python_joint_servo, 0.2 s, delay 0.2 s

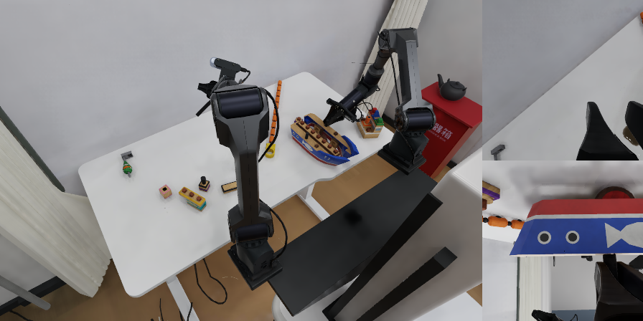R joints -32 144 -64 55 72 10, 283 -292 99, 2 90 -44, -100 2 0, 12. L joints -23 98 -61 47 3 -25, 441 105 321, 73 -32 -61, -58 -76 -29, 32. Camera -257 508 932, 53 -37 -77, -57 -82 0
right.servo_j([-0.557, 2.522, -1.116, 0.967, 1.259, 0.181])
right.gripper.move(0.012)
left.servo_j([-0.395, 1.714, -1.070, 0.824, 0.046, -0.441])
left.gripper.move(0.032)

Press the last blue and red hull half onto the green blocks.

right.servo_j([-0.554, 2.531, -1.126, 0.972, 1.173, 0.186])
right.gripper.move(0.000)
